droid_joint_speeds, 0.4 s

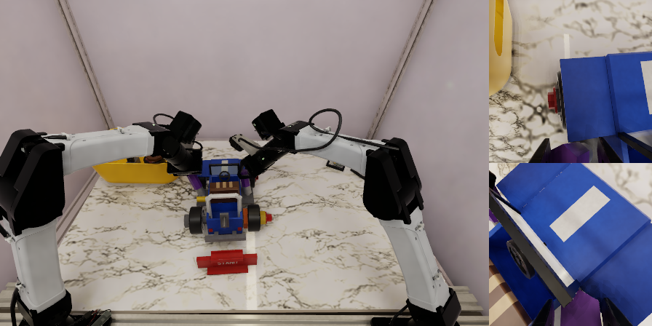R joints 39 131 116 -41 -17 -6, 420 -4 112, 25 56 -79, 79 -59 -17, 37. L joints -34 110 89 -38 -9 -32, 420 160 119, 51 -13 -85, -2 -99 14, 39. Camera -161 -1 647, 76 0 -65, 0 -100 1

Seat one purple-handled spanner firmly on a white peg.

[-0.01, 0.00, 0.00, 0.00, 0.00, -0.01, 0.60, 0.01, 0.00, 0.00, -0.01, 0.01, 0.01, 0.58]
